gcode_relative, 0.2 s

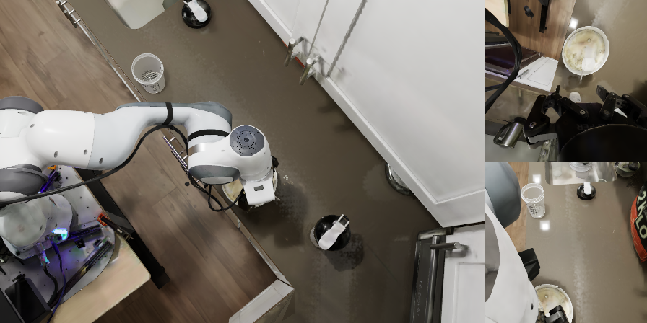R 538 -360 201, -1 -21 -98, 94 34 -8, 88. Camera 382 -466 1548, 12 14 -98, 80 -61 1

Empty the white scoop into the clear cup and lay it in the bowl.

G91 G1 X0.4 Y-0.2 Z-0.5
